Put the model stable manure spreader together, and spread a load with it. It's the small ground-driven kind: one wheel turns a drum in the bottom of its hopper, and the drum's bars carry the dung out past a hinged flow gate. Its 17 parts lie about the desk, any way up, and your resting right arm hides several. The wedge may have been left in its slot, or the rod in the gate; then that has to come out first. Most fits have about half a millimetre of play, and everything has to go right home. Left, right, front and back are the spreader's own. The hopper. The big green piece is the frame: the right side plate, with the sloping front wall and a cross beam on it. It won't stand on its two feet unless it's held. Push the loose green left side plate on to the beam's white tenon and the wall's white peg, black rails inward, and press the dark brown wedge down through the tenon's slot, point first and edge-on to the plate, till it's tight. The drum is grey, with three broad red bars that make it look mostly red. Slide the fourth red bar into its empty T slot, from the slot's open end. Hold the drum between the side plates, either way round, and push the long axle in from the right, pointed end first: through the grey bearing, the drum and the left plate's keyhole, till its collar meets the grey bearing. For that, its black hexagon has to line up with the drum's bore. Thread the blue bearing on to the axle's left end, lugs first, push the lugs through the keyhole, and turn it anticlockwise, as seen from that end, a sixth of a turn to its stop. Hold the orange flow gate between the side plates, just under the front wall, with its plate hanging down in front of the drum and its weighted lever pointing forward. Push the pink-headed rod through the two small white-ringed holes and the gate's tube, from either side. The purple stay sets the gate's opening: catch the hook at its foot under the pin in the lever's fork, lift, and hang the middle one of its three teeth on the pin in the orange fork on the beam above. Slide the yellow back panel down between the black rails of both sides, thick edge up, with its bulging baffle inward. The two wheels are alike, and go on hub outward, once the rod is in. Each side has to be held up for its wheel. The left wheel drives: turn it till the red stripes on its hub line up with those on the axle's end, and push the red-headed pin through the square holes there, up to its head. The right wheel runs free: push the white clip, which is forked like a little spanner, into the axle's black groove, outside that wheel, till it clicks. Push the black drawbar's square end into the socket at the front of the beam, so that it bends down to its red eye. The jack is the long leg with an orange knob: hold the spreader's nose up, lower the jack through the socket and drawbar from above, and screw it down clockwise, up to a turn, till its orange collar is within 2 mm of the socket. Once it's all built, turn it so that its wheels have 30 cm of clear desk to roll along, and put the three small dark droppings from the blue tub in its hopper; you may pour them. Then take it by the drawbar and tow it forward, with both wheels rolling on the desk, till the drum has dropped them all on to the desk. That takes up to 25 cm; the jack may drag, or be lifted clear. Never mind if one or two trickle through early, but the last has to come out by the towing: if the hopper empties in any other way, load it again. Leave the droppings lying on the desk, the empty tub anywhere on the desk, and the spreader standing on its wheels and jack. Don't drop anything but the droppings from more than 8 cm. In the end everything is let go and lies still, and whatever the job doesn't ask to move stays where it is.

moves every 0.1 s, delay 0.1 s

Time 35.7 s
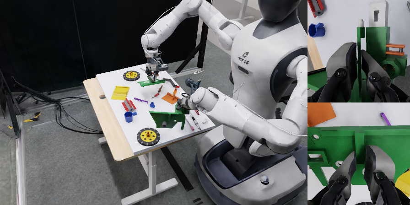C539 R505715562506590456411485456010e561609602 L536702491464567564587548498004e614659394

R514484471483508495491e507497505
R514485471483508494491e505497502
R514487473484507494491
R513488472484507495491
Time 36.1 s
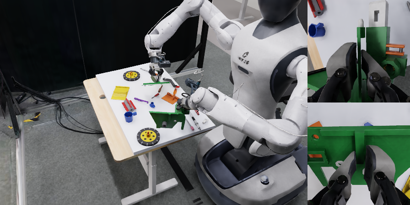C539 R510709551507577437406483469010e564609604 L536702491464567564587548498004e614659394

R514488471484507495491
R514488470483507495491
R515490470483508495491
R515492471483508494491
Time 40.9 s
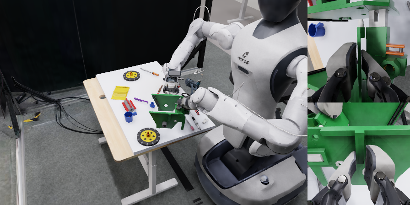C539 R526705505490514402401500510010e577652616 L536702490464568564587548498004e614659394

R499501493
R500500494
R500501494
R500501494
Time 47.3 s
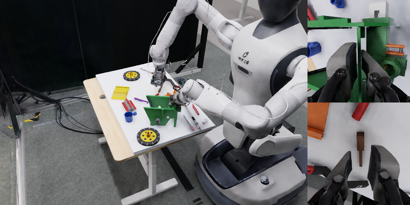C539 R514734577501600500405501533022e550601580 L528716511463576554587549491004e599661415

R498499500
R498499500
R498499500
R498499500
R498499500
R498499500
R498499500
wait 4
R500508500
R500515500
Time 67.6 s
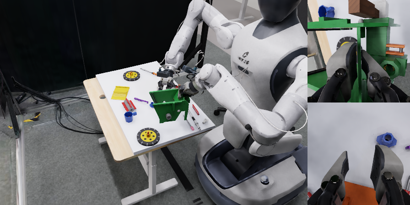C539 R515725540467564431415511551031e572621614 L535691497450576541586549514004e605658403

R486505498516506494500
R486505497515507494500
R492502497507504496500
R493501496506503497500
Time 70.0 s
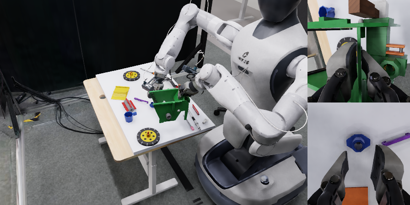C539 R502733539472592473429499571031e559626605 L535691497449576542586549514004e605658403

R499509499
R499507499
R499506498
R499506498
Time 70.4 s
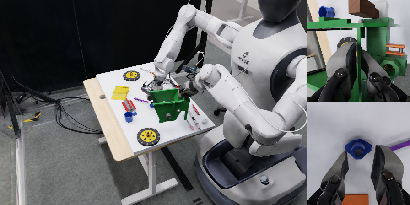C539 R502737538472592473429499571031e556627602 L535691497449576542586549514004e605658403

R499507499
R498507499
R499507499
R500504499500499500469
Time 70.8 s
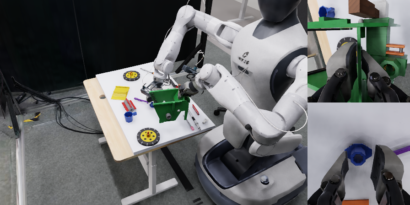C539 R501739538472592473429499571031e554627600 L535691497449576542586549514004e605658403

R501501500500499499469
R500500500500500500482
R500500500501500500482
R500500500500500500482
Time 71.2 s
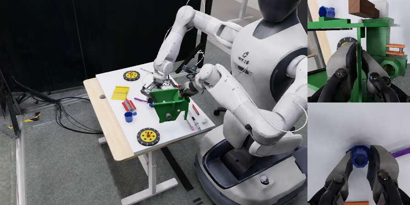C539 R501740538472592473429499570020e553627600 L535691497449576542586549514004e605658403

hold
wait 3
L500504496506503500498
L501509491513506501498
L500514484514505501498
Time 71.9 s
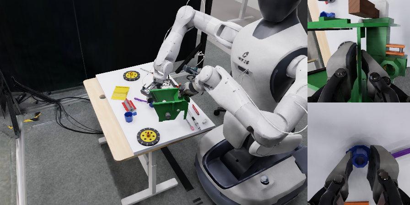C539 R501740538472592473429499570020e553627599 L535691497451572549586549514004e608659401

L501515484514505500498
L501514485514506500498
L500515484514506499498
L500515484514506499498
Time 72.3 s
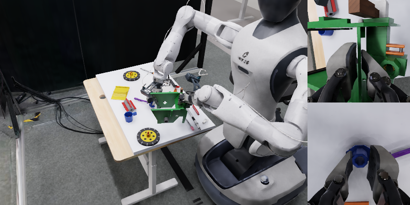C539 R501740538472592473429499570020e553627600 L536695493456558568587547515004e619663393

L499514484514505500498
R501485499 L499510489508502499498
R501470498499501499490 L499506495
R499474496
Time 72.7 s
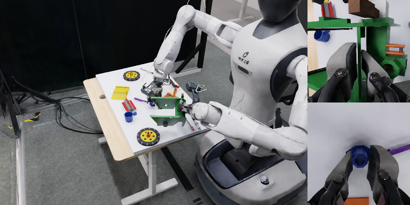C539 R501737538473593474429500570020e555627601 L536700488461548578588545517004e624665391

R502482492492505498490
R509485489487509495490
R510485488485510494490
R509486487485510494490
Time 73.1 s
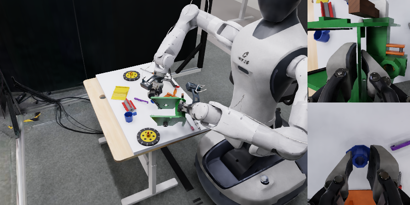C539 R504728534475589462437515576020e562630608 L536700488461548579588544517004e624665391

R509487487485510494490
R509487486485510494490
R508487486485510494490
R508486486485510494490
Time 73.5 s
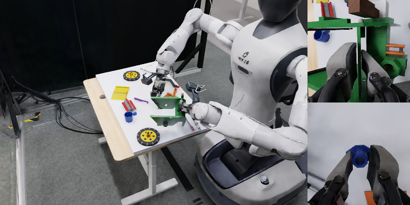C539 R507724529475582449450534579020e570637614 L536700488461548579588544517004e624665391

R508486486485511495490
R508486486485511495490
R508486486485510494490
R508486486485510494490
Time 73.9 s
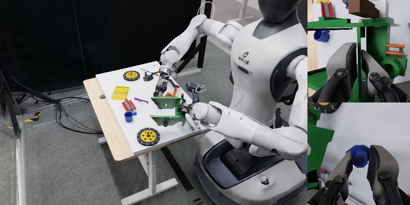C539 R511719523473572436465555576020e579647617 L536700488461548579588544517004e624665391

R508486486485510495490
R508486486485510495490
R509487487485510494490
R510488488485510494490
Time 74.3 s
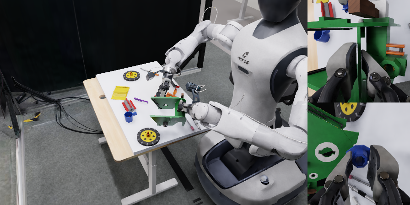C539 R514713517467557425483575564020e589657618 L536700488461548579588544517004e624665391

R509489488486510494490
R508490489488508495490
R507493492491506496490
R505495492494504497490
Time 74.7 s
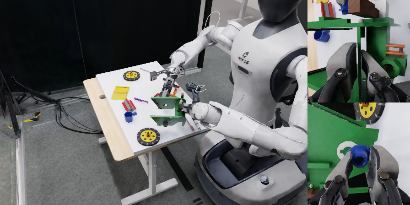C539 R516709513461547421494585553020e596663617 L536700488461548579588544517004e624665391

R504498492496503498490
R503498492496502498490
R503499493496502498490
R503498493496502499490
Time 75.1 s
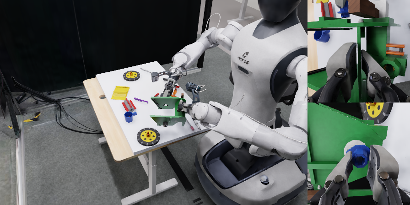C539 R518708511459543420499588547020e598666616 L536700488461548579588544517004e624665391

R503498492496502498490
R502498494497502499490
R501499498
hold
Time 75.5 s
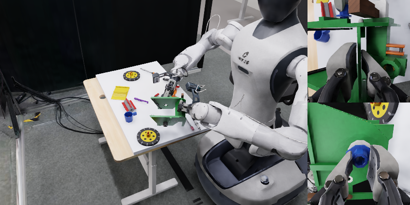C539 R518708508457540419502590543020e599668616 L536700488461548579588544517004e624665391

hold
hold
R502502498499501496490
R503503496497503494490
R502502496498502496490
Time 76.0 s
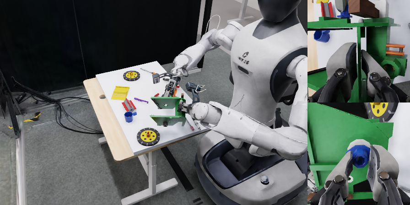C539 R519708508457540419505591542020e599669615 L536700488461548579588544517004e624665391

R501501498
hold
hold
hold
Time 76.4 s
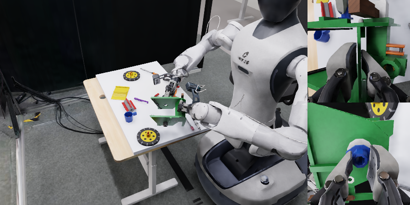C539 R519709507457540419508591541020e600670615 L536700488461548579588544517004e624665391

R500500498
R500501498
R500501498
R500501497
R500502496
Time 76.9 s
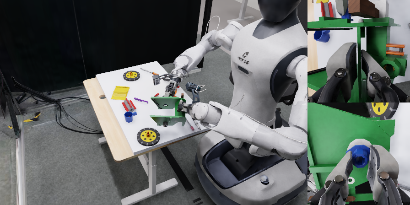C539 R519709506457540419508591541020e599670615 L536700488461548579588544517004e624665391

R500502496
R499503495
R500503494
R500502496
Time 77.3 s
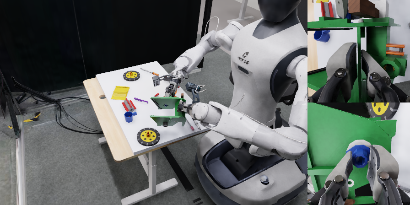C539 R519710505457540419508591541020e598671614 L536700488461548579588544517004e624665391

hold
hold
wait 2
R500500499500497507490
R500500499500494514490
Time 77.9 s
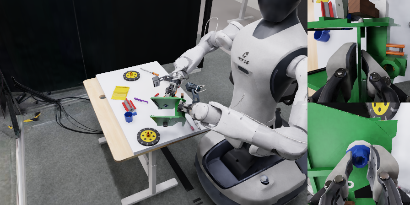C539 R519710504457539419506591541020e597671614 L536700488461548579588544517004e624665391

R501501499500492516490
R502502499500492515490
R502502500501492515490
R501501500501492516490
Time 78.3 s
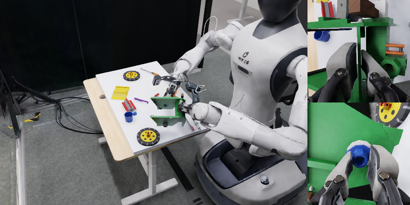C539 R518710504458529414480589541020e597670614 L536700488461548579588544517004e624665391

R501501500500493516490
R501501499500493515490e501507496
R501501499501493515490
R501501500500493516490
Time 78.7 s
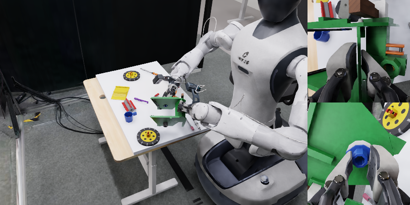C539 R519710504461521410454580538020e596671613 L536700488461548579588544517004e624665391

R501501500500492516490
R501501500500493515490
R500500499500493516490
R501500499500493516490
